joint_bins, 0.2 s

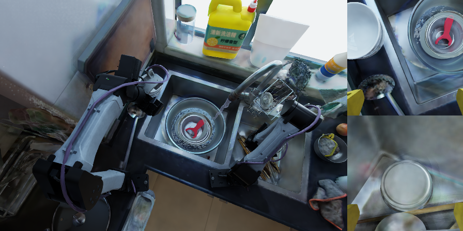R joints -44 144 26 71 34 31, 159 -512 63, 1 -79 -62, -100 -2 0, 93. L joints -17 84 74 -59 12 26, 306 102 373, 28 -30 -91, -71 -70 1, 94. Camera -6 16 969, 37 -1 -93, -6 -100 -1

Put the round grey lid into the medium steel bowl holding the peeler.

116 148 130 167 115 104 254 128 128 128 128 128 128 254
